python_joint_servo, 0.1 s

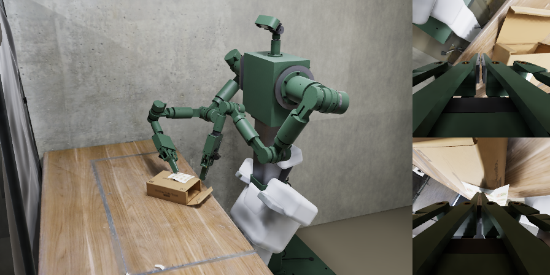R joints 141 -103 84 47 57 -88 -111, 474 -30 92, -9 88 -47, -82 -34 -47, 0. L joints -104 -118 165 -88 10 112 153, 355 13 57, 29 -3 -96, 69 70 19, 3. Camera 937 1681 897, -32 -88 -34, -94 34 0
right.servo_j([2.455, -1.802, 1.466, 0.823, 1.003, -1.529, -1.932])
right.gripper.move(0.000)
left.servo_j([-1.807, -2.059, 2.886, -1.530, 0.180, 1.954, 2.671])
left.gripper.move(0.003)

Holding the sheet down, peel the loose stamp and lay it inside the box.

left.servo_j([-1.780, -2.028, 2.890, -1.608, 0.195, 1.982, 2.682])
left.gripper.move(0.000)
